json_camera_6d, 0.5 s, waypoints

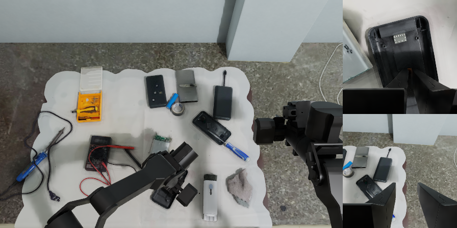R 288 11 697, 0 -40 92, 100 -3 -1, 27. L 0 225 899, 11 34 93, 74 59 -31, 3. Camera 924, 0 -45 -89
{"right": {"position": [0.288, 0.011, 0.697], "rotation": [-0.032, -0.915, -0.401, 0.999, -0.030, -0.012], "gripper": 0.027}, "left": {"position": [0.000, 0.225, 0.899], "rotation": [0.658, -0.729, 0.190, 0.745, 0.593, -0.307], "gripper": 0.003}}

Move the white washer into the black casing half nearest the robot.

{"right": {"position": [0.288, 0.011, 0.697], "rotation": [-0.032, -0.916, -0.401, 0.999, -0.030, -0.012], "gripper": 0.027}, "left": {"position": [-0.026, 0.181, 0.868], "rotation": [0.549, -0.810, 0.207, 0.830, 0.500, -0.246], "gripper": 0.017}}
